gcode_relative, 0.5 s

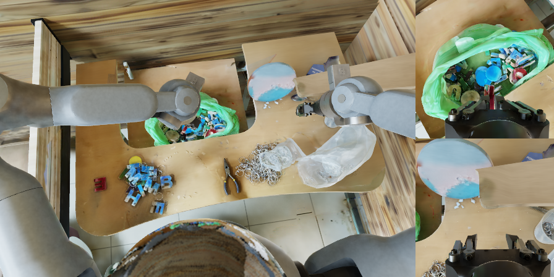R 453 -347 194, 33 1 -95, 1 -100 -1, 49. L 449 34 167, 21 -1 -98, -49 -87 -10, 10. Camera 94 -8 1001, 34 -2 -94, -7 -100 0

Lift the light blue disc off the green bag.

T1 G91 G1 X9.5 Y136.5 Z-0.4 A2.0 B4.2 C1.0 S53.4
T2 G91 G1 X-22.1 Y97.3 Z6.1 A11.8 B-6.2 C-6.7 S0.0
